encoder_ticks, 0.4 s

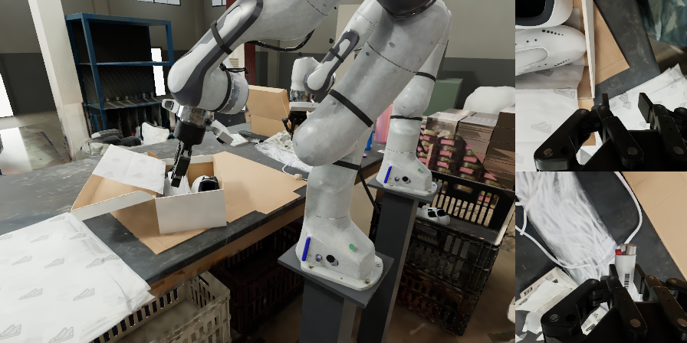R joints 18 -6 -4 -151 -1 149 57, 425 -202 140, 5 1 -100, 69 72 4, 25. L joints 0 -29 31 -164 48 148 -64, 353 501 198, 20 28 -94, -80 59 0, 42. Camera -290 937 540, 58 -71 -39, -77 -64 1
2252,1978,2000,326,2039,3738,2695,25,2050,1713,2395,182,2594,3735,1315,42

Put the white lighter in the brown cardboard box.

2215,1942,1912,319,2041,3746,2479,0,2050,1713,2395,182,2594,3735,1315,42
